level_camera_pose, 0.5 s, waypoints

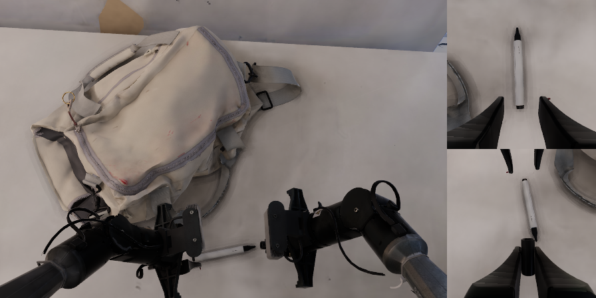R 89 799 169, -52 85 -3, -3 2 100, 14. L -58 834 159, 51 86 7, 14 0 -99, 37. Camera 895, 0 91 41, 100 0 0
R522700292448585497497502600014 L485708290551586507514500401037

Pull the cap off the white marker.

R522700292448585497497502600000 L487720291549587508518499402038
